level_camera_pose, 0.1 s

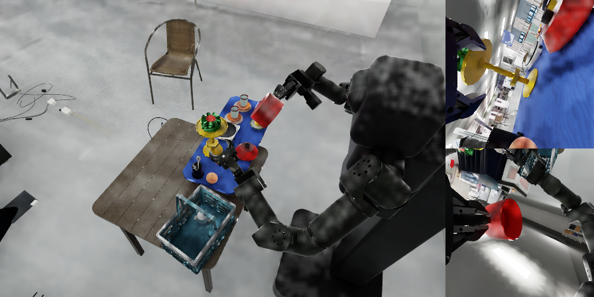R 205 659 842, -69 -12 -71, 33 -93 -17, 21. L -23 928 822, -41 20 89, -81 38 -46, 82. Camera 1192, 0 75 66, 100 0 0
R551665461431488429533407483021 L494732455459520589419538454082

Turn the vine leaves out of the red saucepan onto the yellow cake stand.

R552669461428493431518402491000 L494734453460524588428552454082
